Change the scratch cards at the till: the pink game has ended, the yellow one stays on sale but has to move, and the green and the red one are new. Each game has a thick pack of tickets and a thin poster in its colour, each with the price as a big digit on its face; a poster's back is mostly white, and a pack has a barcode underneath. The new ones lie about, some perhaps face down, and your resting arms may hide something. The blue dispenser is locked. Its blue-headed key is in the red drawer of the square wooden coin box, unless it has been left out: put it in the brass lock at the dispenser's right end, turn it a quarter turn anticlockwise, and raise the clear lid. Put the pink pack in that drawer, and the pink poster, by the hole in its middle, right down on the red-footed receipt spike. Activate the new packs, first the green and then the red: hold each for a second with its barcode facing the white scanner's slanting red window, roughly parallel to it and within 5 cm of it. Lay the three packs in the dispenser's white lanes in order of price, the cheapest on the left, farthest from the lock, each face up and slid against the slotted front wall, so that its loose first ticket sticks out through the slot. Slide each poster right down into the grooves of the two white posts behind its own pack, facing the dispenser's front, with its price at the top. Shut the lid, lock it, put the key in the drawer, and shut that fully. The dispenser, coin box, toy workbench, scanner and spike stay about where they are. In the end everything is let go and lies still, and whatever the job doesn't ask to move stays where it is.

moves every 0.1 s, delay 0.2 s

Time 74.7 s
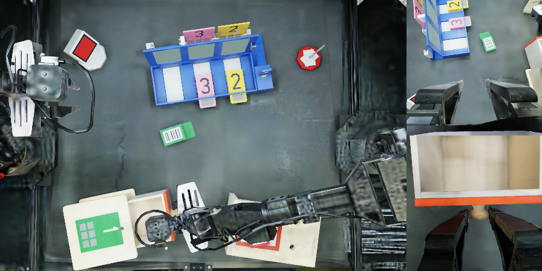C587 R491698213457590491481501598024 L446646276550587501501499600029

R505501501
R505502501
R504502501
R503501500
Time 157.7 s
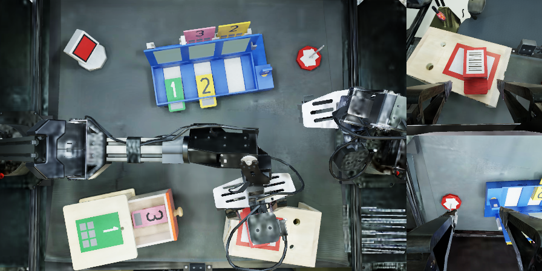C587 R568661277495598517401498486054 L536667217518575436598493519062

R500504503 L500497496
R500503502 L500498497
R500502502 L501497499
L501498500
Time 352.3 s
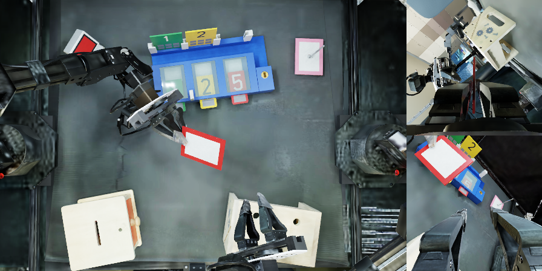C587 R530647230485542590566437541030 L499665256559512420450428452002

L496500511503500497499
L496500511503500497499
L497501509502500497499
L498501507514502482499
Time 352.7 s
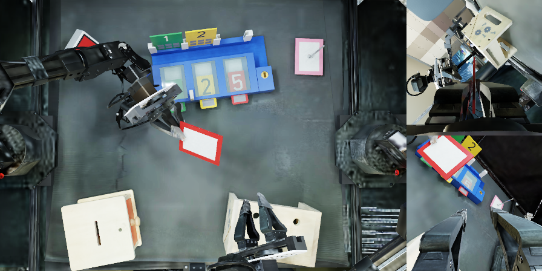C587 R530647230485542590566437541030 L498665258559512420448430451002

L499502505525505466499
L499503504531506457499
L500503504532506456499
L500503504532506456499
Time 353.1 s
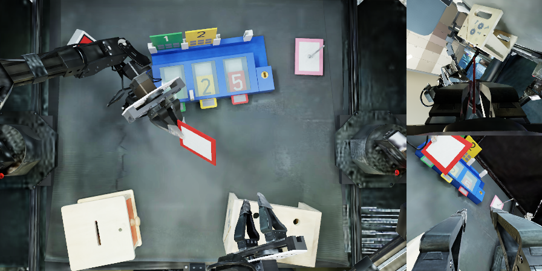C587 R530647230485542590566437541030 L497664258558513420426468441002

L500503505532506455499
L500503505533506455499
L500504504533506455499
L500503505521503472499
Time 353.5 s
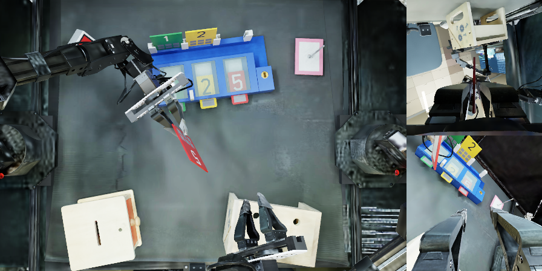C587 R530647230485542590566437541030 L497664258559513420422537449002

L500503504509501488499
L500503504502500497499
L500502504
L500503504
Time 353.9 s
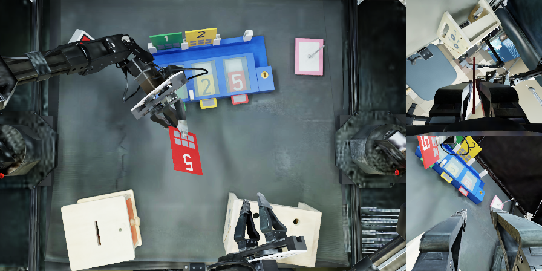C587 R530647230485542590566437541030 L497664258559513420433562461002

L499503504
L499502503
L500501503
hold
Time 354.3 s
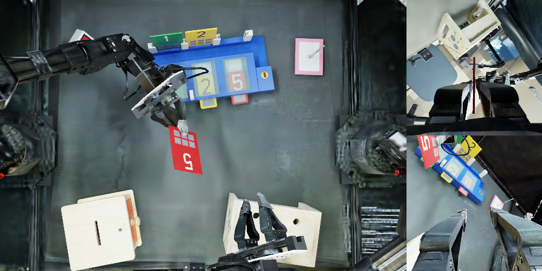C587 R530647230485542590566437541030 L497665259559513420433563461002

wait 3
R492500500
R484501499
R471503498499500499500
R461506499
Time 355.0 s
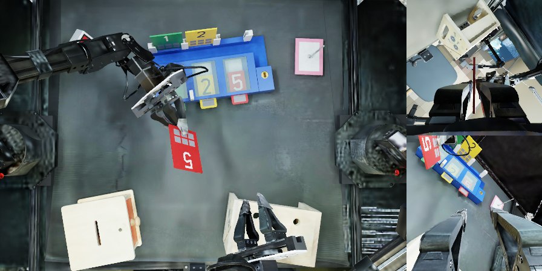C587 R527646230485543589567438541030 L497665259559513420433563461002

R460507500
R460508503
R461508505499500500500
R463507505
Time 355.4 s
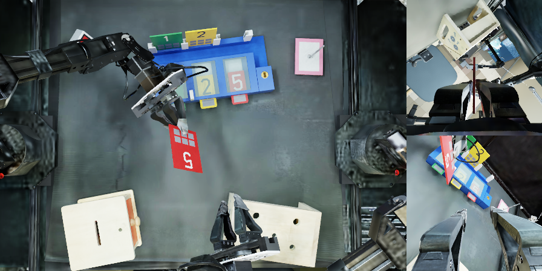C587 R514648229485543589566437541030 L497665259559513420433563461002

R471505506
R478506507
R482506508
R485507508
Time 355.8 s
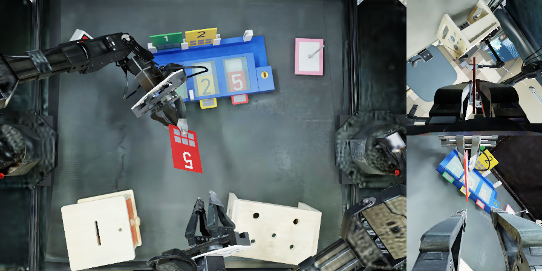C587 R505650231486544589566438542030 L497665259559513420433563461002

R487506508
R488504507
R490504506
R493502504
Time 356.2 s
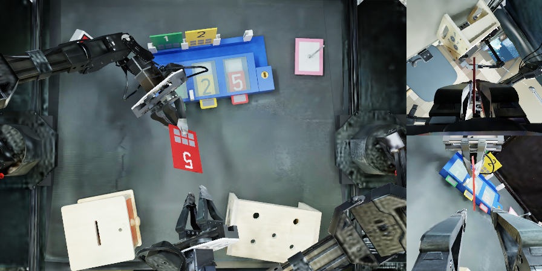C587 R502652234486544589566438542030 L497665259559513420433563461002

R495502504
R495502505
R495503507
R496504508
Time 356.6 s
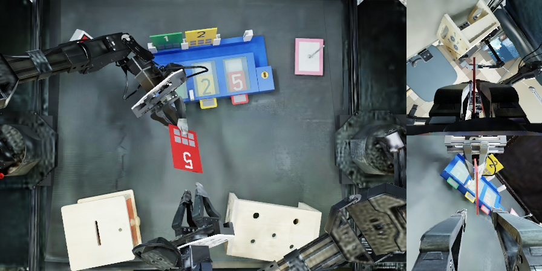C587 R501652234485544588566438542030 L497665259559513420433564461002

R498503506
R499502504
R499501502
hold
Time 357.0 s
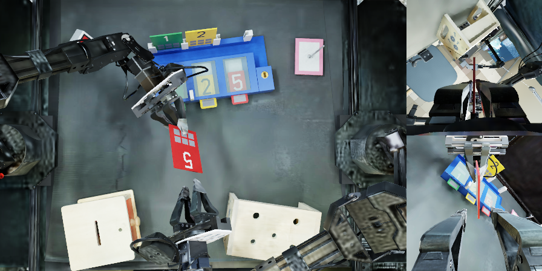C587 R500653236485544589566438542030 L497665259559513420433564461002

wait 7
R499501502
R500502504
R500505510
R500506513
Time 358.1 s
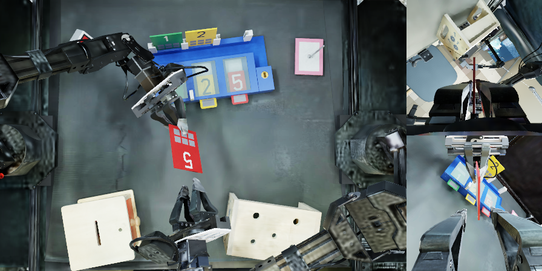C587 R500654237485544589566438542030 L497665259559513420433564461002

R500504516
R500501516500501502500
R501501512
R501500509
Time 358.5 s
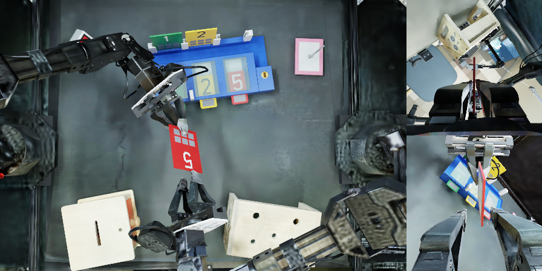C587 R499657242486543589565437541030 L497665259559513420433564461002

R501498508
R501498507
R501497508
R501498506
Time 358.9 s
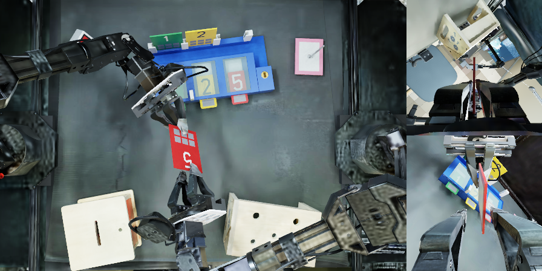C587 R498659244485543589565437541030 L497665259559513420433564461002

R501497505
R501497505
R502496504
R502495503
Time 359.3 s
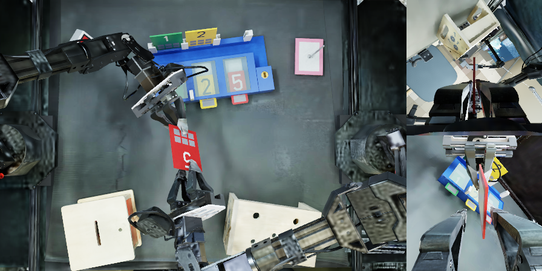C587 R498659246485543589565436541030 L497665259559513420433564461002

R502495501
R502495501
R502495501
R502495501
R502497501499501501470
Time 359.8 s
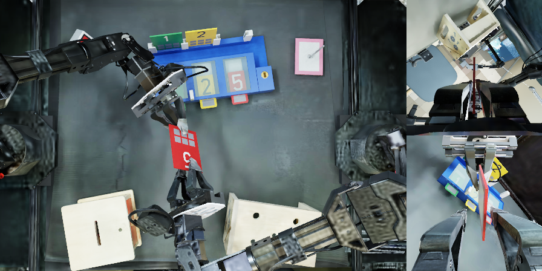C587 R498659246485543589566437541030 L497665259559513420433564461002

R501499501499501501470
R501500501500501500483
hold
hold
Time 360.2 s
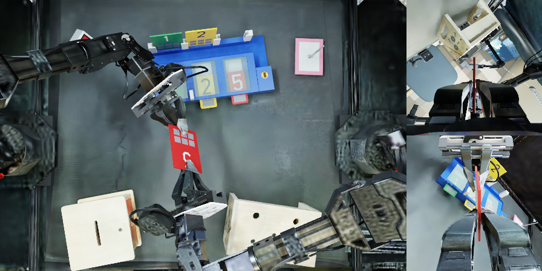C587 R499658247486543589567438541003 L497665259559513420433564461002

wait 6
L500500500500500500527
L500500499500500500527
L500501499500500500519
hold
hold
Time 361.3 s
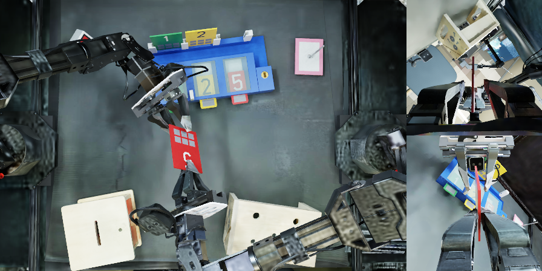C587 R499658247486544589567438541003 L497665260559513420434564461028

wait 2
L497500503
L494499507
L485494513
L478489518
R501499501499501501498 L471481518
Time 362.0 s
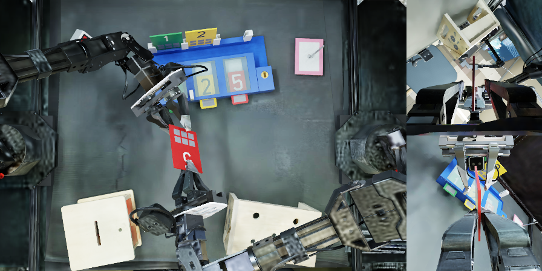C587 R499658247486544589566438541003 L495665261559513420433564461028

R502498503497503502498 L468476515
R502499504497504503498 L473480510
R504497508495507505498 L471482506
R506495510493510507498 L466482505
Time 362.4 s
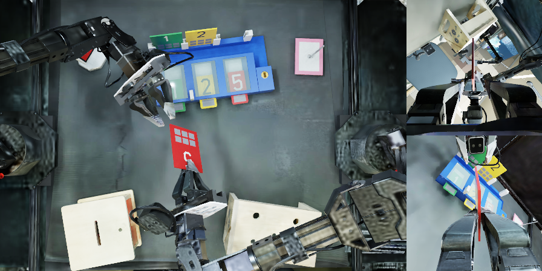C587 R499659247488545589567438540003 L486658267559513421434565461028

R507494511493510507498 L466482504
R507492513492511508498 L464484504
R507490513492512508498 L462486502
R508488513491513509498 L459486501
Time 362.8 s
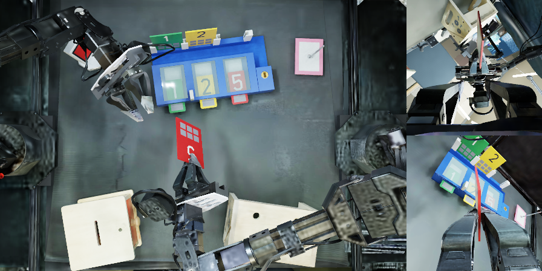C587 R501660251495550587574444536003 L475651268559513420434565461028

R509489514491514510498 L459487501
R509489516491514511498 L459487500
R508489514492512509498 L465490500
R509489515492514510498 L472493500
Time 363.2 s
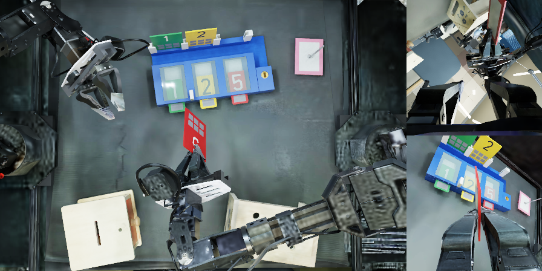C587 R504658257505558581585455527003 L460645268559513421435565462028

R510490517491516511498 L477495500
R511490520490518513498 L486497500
R511489523490519513498 L493500500
R511489523490520513498 L498502500
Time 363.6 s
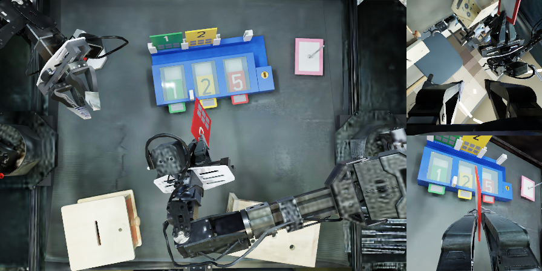C587 R506658262512565575592464516003 L454643268559513421435565462028

R511491522491520512498 L499502500
R512492522491520512498 L499502501
R511492521491519512498
R511492522492519513498
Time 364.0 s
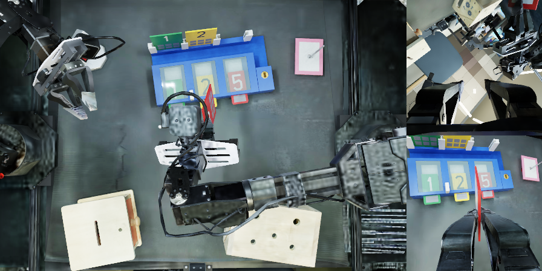C587 R510657270521574564597477495003 L453643268559513420434564462028

R511493523492519512498
R511494523492519512498
R512497523492520511498
R512498523493520511498
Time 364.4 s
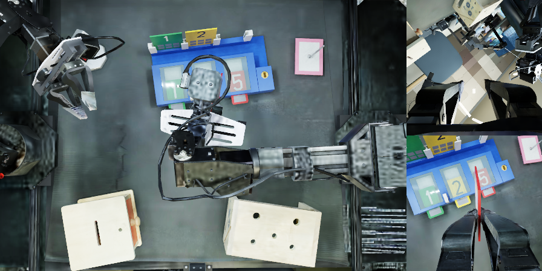C587 R514656280524583550595490471003 L453643268559513420434564461028

R512498524493520511498
R511498523493519511498
R511498524493519511498
R511499525494520510498
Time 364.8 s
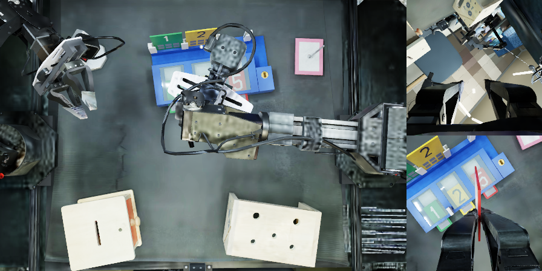C587 R517656289524590537586498449003 L453643268559513420434564461028

R511500525493520510498
R511500525493520510498
R511499525494520511498
R511500525494520511498
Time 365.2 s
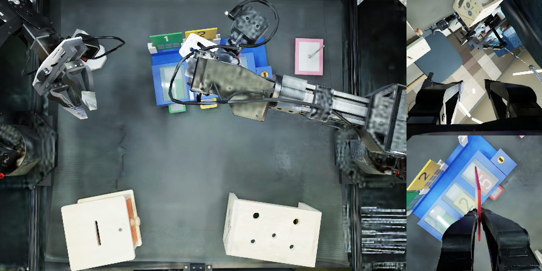C587 R520657297522594526573502432003 L453643268559513420434564461028

R510500525494520511498
R511501526494520510498
R510501527494520510498
R510501527494520510498
